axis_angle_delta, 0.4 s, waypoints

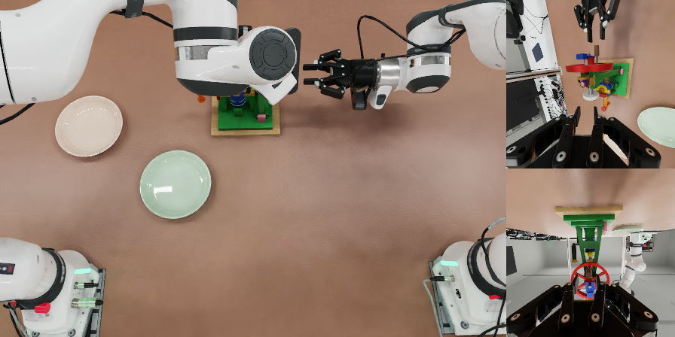R 490 -125 178, 2 100 1, -100 2 0, 41. L 445 47 305, 54 17 -82, -84 6 -54, 32. Camera -66 13 1039, 33 1 -94, -2 -100 -2

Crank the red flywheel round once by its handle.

right position: -0.2 3.2 0.1; rotation: -0.83 0.33 0.45 0.3; gripper: 4.0
left gripper: 3.2
